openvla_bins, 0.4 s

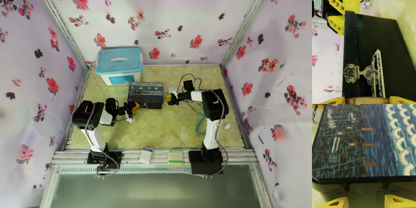R 65 -31 1032, -94 15 31, 2 -88 48, 24. L -120 22 992, 92 -21 34, -11 69 71, 29. Camera 950, 0 -50 -87

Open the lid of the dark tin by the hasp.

116 133 121 127 120 123 62 141 134 124 129 136 137 53
